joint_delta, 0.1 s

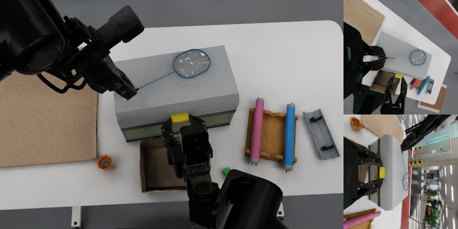R joints -3 -20 40 -129 -39 42 -54, 444 -18 141, 87 13 -47, 14 -99 0, 44. L joints -86 40 -76 -98 70 76 -16, 502 100 199, 17 -33 -93, -87 -49 2, 5. Camera 152 5 824, 41 0 -91, -2 -100 -1

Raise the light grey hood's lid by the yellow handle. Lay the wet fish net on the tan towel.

R500500500500500500500493 L464532476484501485471495
